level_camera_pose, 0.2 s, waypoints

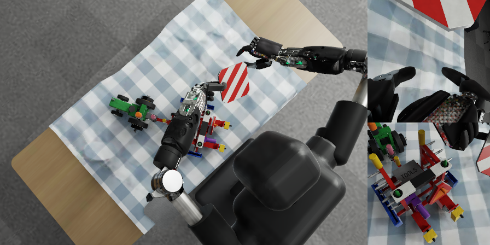R 217 966 342, -78 62 -8, -58 -66 48, 37, tips 16 21 146, -1 81 140, -2 40 81, -17 39 79, -33 39 78. L 140 894 228, 86 29 42, -46 80 38, 5, tips 3 38 143, 18 69 133, 14 40 79, 28 40 75, 44 41 72. Camera 1104, 0 99 10, 100 0 0
R554741335422562492442434548037t500500500i500500500m500500500r500500500l500500500 L535724307586529542454580538005t500500500i500500500m500500500r500500500l500500500

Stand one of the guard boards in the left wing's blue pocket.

R554741336424564498440430540046 L535724307586529542454580538000
